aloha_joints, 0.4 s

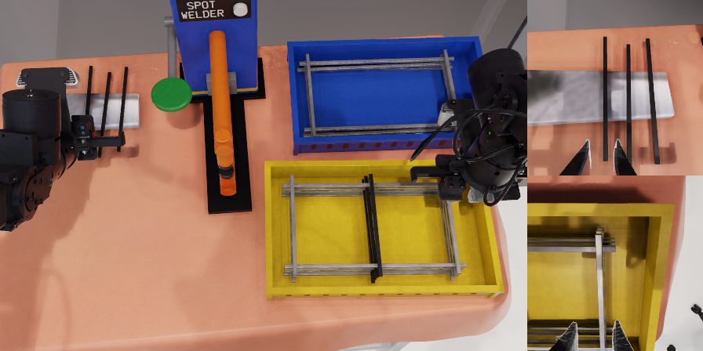R joints 2 96 67 -58 -2 5, 298 -292 97, 0 2 -100, -8 -100 -2, 22. L joints -12 101 54 5 -7 -7, 452 225 80, 70 -4 -71, -4 -100 1, 15. Camera 1 -3 868, 41 -4 -91, -8 -100 1
[-0.203, 1.771, 0.950, 0.084, -0.124, -0.122, 0.19, 0.037, 1.667, 1.176, -1.020, -0.032, 0.093, 0.27]

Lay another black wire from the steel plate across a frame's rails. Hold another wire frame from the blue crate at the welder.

[-0.203, 1.771, 0.950, 0.084, -0.124, -0.122, 0.18, -0.048, 2.052, 1.694, -1.165, -0.035, -0.005, 0.27]
